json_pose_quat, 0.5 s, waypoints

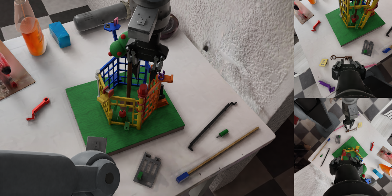R 483 -29 268, 0 0 -100, 63 78 0, 32. L 348 142 41, 28 -9 -96, -42 -91 -4, 29. Camera 66 184 845, 51 -28 -81, -38 -92 8
{"right": {"position": [0.483, -0.029, 0.268], "rotation": [0.000, 0.333, 0.943, 0.000], "gripper": 0.032}, "left": {"position": [0.348, 0.142, 0.041], "rotation": [0.012, 0.965, -0.217, 0.149], "gripper": 0.029}}

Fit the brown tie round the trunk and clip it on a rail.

{"left": {"position": [0.350, 0.141, 0.034], "rotation": [0.017, 0.964, -0.217, 0.152], "gripper": 0.000}}
